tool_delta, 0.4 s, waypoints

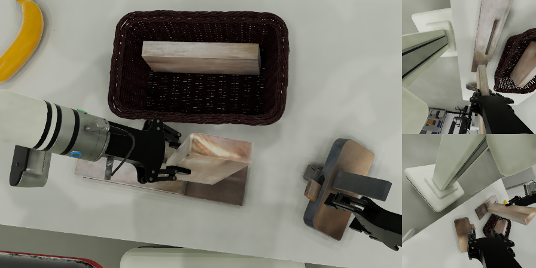R 82 674 31, -58 77 27, -59 -63 51, 52. L -146 665 111, 63 77 -10, 8 6 99, 28. Camera 850, -17 96 21, 99 17 0

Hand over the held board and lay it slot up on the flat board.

R495564522504510529501 L496503481499525498472
